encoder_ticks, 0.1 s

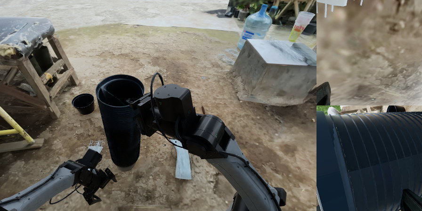R joints 55 94 131 -56 8 95, 262 29 505, 64 69 -34, -25 -23 -94, 59. L joints -21 72 36 -46 22 -70, 168 180 57, -2 -40 -92, 74 -62 26, 97. Camera -73 -35 861, 70 -2 -71, -1 -100 3
2675,3122,3533,1408,2134,3124,59,1812,2869,2455,1527,2299,1254,97

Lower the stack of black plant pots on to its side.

2674,3130,3543,1393,2133,3124,58,1812,2869,2455,1527,2299,1254,98
